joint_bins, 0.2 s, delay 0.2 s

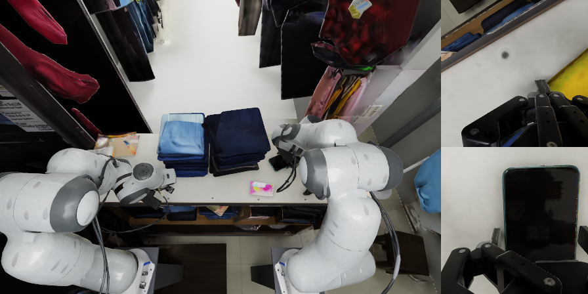R joints 11 24 -13 -131 27 147 42, 500 -360 6, -7 16 -98, 91 41 0, 88. L joints -13 6 6 -165 48 179 -24, 349 249 21, 16 1 -99, 49 87 9, 0. Camera -6 -32 1081, 48 1 -88, 0 -100 -1

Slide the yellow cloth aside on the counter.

128 128 128 128 128 128 128 255 136 111 106 119 66 119 175 1
